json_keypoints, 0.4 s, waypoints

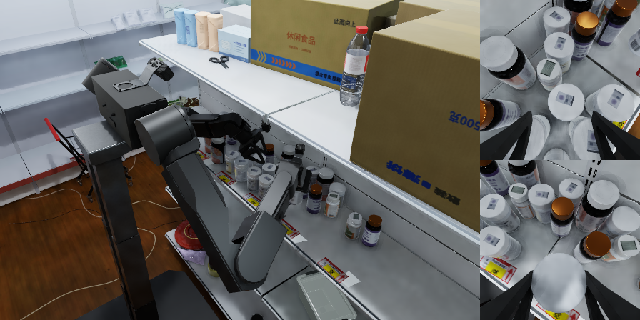R 399 -276 142, 57 36 -74, 54 -84 1, 52. L 428 -70 125, 46 -50 -74, -74 -67 -1, 65. Camera -298 -921 870, 49 67 -56, 81 -59 0
{"right": {"points": [330.4, -318.8, 230.3, 379.8, -245.7, 141.3, 418.4, -306.5, 141.9]}, "left": {"points": [372.9, -10.4, 213.1, 396.5, -98.2, 124.1, 459.4, -41.5, 125.1]}}

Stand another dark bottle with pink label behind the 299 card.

{"right": {"points": [320.2, -271.8, 192.7, 373.5, -210.0, 103.3, 392.9, -235.0, 103.2]}, "left": {"points": [410.2, -17.0, 215.1, 463.4, -102.4, 136.9, 509.8, -30.4, 136.7]}}
